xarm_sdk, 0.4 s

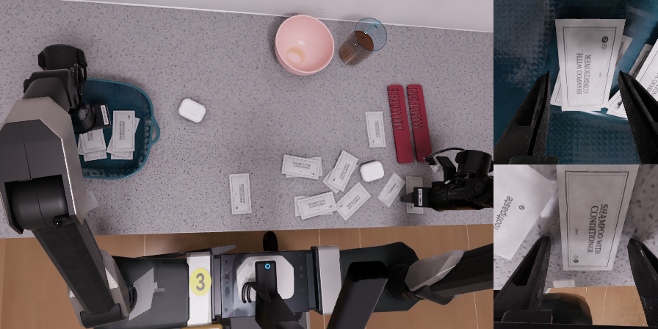R 180 -400 14, 0 -1 -100, -7 -100 1, 63. L 345 389 40, 0 4 -100, 23 -97 -3, 59. Camera 152 197 857, 14 -18 -97, -2 -98 18
right.set_servo_cartesian([179.8, -400.1, 13.9, 179.6, -0.1, -3.8])
right.set_gripper_position(569)
left.set_servo_cartesian([344.5, 389.2, 40.4, -178.0, -0.4, 13.1])
left.set_gripper_position(525)

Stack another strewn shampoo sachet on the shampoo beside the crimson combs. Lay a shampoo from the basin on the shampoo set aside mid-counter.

right.set_gripper_position(576)
left.set_servo_cartesian([344.0, 387.4, 31.8, -177.5, -0.1, 12.6])
left.set_gripper_position(531)
